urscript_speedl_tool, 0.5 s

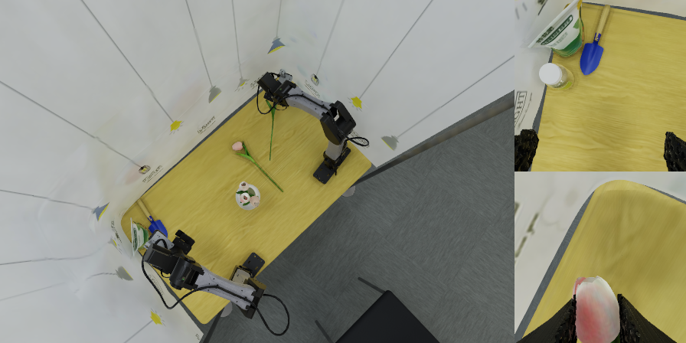R 78 1428 598, -2 91 41, 93 17 -33, 30. L -300 1214 -45, -36 89 27, 61 1 79, 94. Camera 1533, 0 98 18, 100 0 0

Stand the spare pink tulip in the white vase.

speedl(in_tool([-0.004, -0.033, -0.033, 0.17, -0.01, -0.03]), a=5) # right
rq_move(193) # right
speedl(in_tool([0.000, 0.000, 0.000, 0.00, 0.00, 0.00]), a=5) # left
rq_move(0) # left
